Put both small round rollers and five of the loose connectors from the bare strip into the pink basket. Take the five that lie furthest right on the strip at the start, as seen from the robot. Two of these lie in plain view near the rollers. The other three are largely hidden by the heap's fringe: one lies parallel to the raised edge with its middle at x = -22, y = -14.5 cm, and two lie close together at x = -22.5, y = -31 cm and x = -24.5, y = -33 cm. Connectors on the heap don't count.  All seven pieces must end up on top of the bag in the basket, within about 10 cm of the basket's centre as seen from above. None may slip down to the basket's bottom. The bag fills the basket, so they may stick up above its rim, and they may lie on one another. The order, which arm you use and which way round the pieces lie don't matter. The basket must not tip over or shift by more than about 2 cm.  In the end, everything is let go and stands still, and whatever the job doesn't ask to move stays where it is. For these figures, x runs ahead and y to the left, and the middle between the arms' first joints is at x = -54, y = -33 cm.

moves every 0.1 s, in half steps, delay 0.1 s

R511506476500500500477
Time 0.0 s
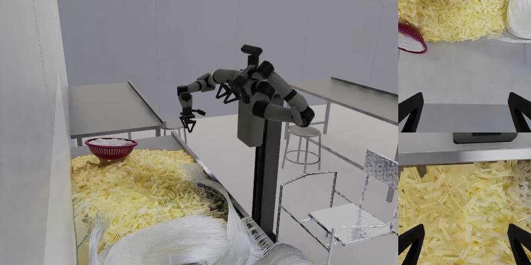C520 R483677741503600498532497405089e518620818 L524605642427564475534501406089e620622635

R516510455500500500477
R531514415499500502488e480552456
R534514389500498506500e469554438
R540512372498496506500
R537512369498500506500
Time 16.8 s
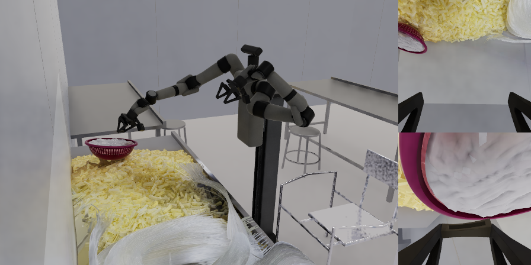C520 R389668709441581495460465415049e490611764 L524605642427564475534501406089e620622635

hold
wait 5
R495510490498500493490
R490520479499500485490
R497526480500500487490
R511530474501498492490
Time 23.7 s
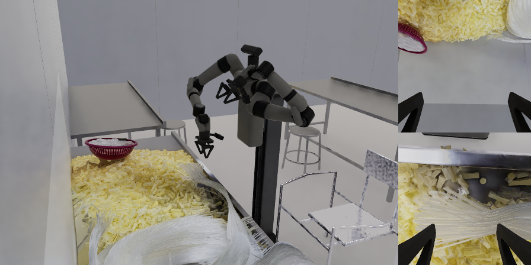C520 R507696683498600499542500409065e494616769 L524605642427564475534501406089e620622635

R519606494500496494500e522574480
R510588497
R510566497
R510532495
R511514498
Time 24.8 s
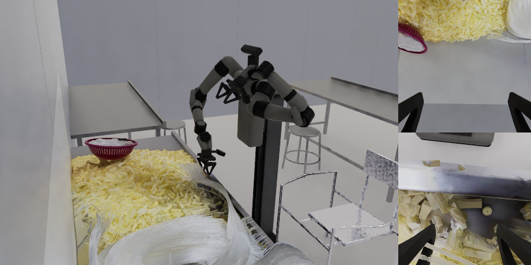C520 R510718682501600500544500410065e499630763 L524605642427564475534501406089e620622635

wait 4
R501520503
R503540503
R507548505
R508544501
R503532497
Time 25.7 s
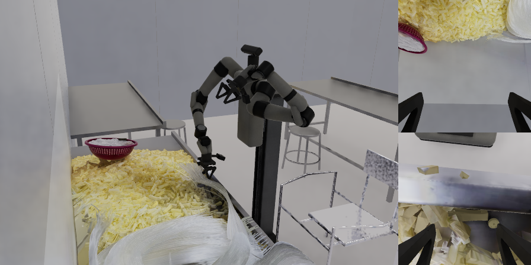C520 R510726683501600501544500410065e500633762 L524605642427564475534501406089e620622635

R503526497
R503524497
R503526497
R503514497
R503504497
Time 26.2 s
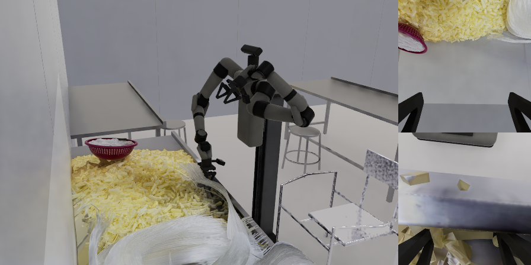C520 R510733683501600501544500410065e502636760 L524605642427564475534501406089e620622635

R505498498
R505498498
R505500498
R503500497
R505498498
R503498497
R503500499
R502500501499500502475
R502500501499500502475
R501502503500500500487
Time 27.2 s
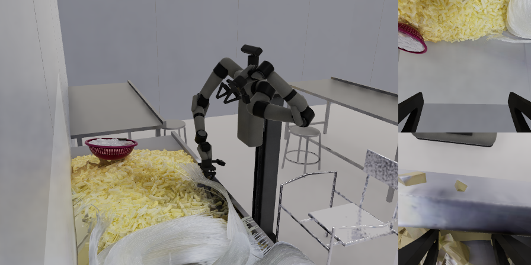C520 R510733683500600500545500411051e502636760 L524605642427564475534501406089e620622635

R499502502500500500492
R499502502502500501491
R499500502500500500491
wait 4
R500476500
R500452500
R498414499
R492392499
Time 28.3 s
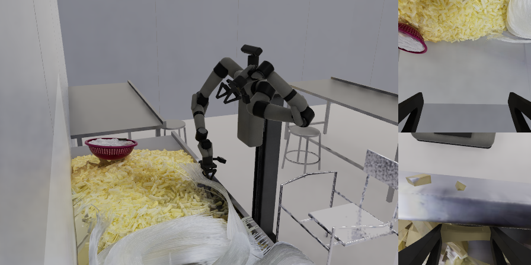C520 R512727683502600500545499411049e501634762 L524605642427564475534501406089e620622635

R477372498
R473364503502504507490
R440368506498514510490e480438544
R412380513495522513490e485438552
R378418530495534515490
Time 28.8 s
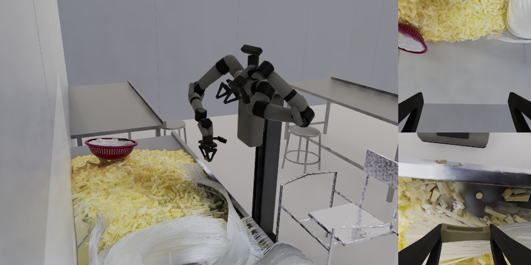C520 R507694684500600497540498408049e496620772 L524605642427564475534501406089e620622635

R364442535494540517490
R358450533491542518490
R363448527488540517490
R363446527488540517490
R362448528489542517490
